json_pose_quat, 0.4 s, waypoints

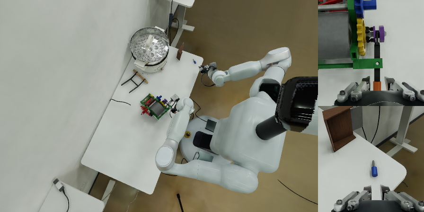R 313 -508 61, 48 -52 -71, -73 -68 0, 18. L 392 -81 77, 20 -7 -98, -45 -89 -3, 27. Camera 390 213 1336, 9 -21 -97, -93 -37 0
{"right": {"position": [0.313, -0.508, 0.061], "rotation": [0.153, 0.847, -0.370, 0.349], "gripper": 0.018}, "left": {"position": [0.392, -0.081, 0.077], "rotation": [0.009, 0.967, -0.233, 0.107], "gripper": 0.027}}

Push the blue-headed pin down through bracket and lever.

{"right": {"position": [0.323, -0.522, 0.045], "rotation": [0.153, 0.849, -0.368, 0.346]}, "left": {"position": [0.392, -0.080, 0.077], "rotation": [0.009, 0.967, -0.233, 0.106], "gripper": 0.028}}
